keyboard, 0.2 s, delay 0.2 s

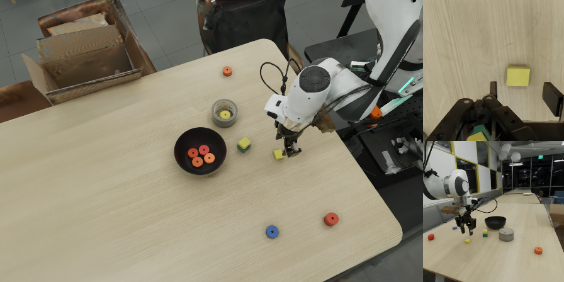R 225 894 442, -1 100 1, 26 1 -97, 54. Camera 958, -1 89 46, 100 1 0

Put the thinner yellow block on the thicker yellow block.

> f4 x1
